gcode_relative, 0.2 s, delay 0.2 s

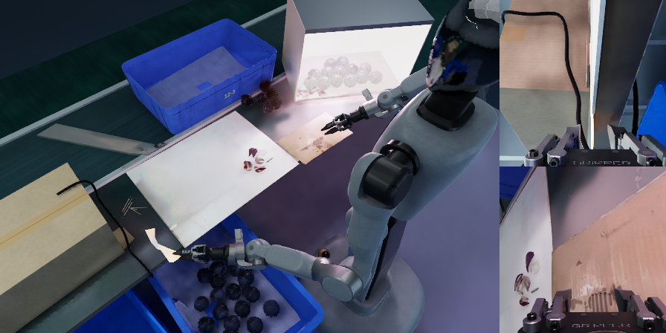R 400 -208 53, 52 66 -54, -15 -55 -82, 46. L 426 604 -1, 69 73 0, 0 0 -100, 30. Camera -121 785 1198, 43 -43 -80, -71 -71 0

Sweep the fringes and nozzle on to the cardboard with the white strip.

T1 G91 G1 X-23.3 Y-3.1 Z-2.5 A7.2 B-2.7 C-1.6 S45.0
T2 G91 G1 X0.5 Y-0.1 Z1.0
